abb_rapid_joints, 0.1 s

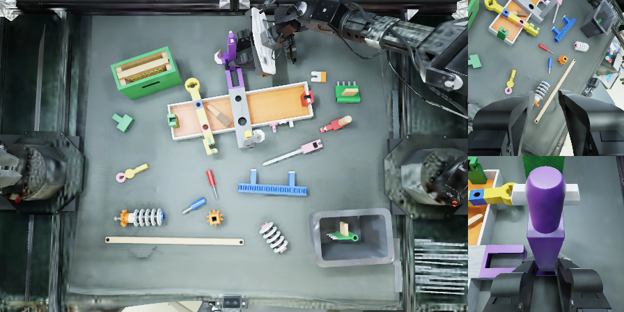R joints -45 33 4 62 40 81, 289 8 27, -12 68 -72, 99 17 0, 18. L joints -1 -63 32 1 77 -47, 2 309 321, 0 -68 -73, -69 -53 49, 26. Camera -5 -7 717, 7 1 -100, 1 -100 0
T_ROB_R: MoveAbsJ [-45.5,32.9,4.4,61.9,40.0,80.8], vmax, fine, tool0;
T_ROB_R: g_MoveTo 18.0;
T_ROB_L: MoveAbsJ [-1.4,-63.1,31.8,1.2,77.5,-47.3], vmax, fine, tool0;
T_ROB_L: g_MoveTo 26.1;

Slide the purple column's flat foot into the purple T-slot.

T_ROB_R: MoveAbsJ [-45.3,31.1,4.0,59.6,40.8,83.5], vmax, fine, tool0;
T_ROB_R: g_MoveTo 0.0;
T_ROB_L: g_MoveTo 26.4;
